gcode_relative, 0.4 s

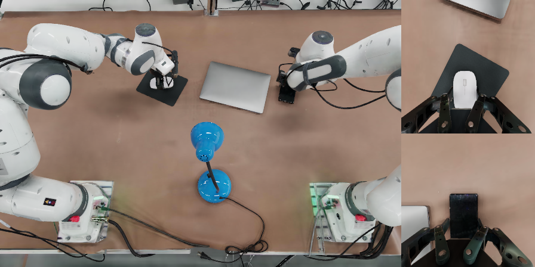R 522 -364 13, 0 0 -100, -28 -96 0, 72. L 552 243 17, -1 0 -100, -100 -6 0, 57. Camera -48 40 1036, 32 1 -95, 0 -100 -2

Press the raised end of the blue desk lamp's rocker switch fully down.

T1 G91 G1 X0.1 Y0.2 Z2.9 A0.0 B0.0 C0.0 S84.6
T2 G91 G1 X0.3 Y0.0 Z0.2 A0.1 B-0.1 C0.0 S84.3
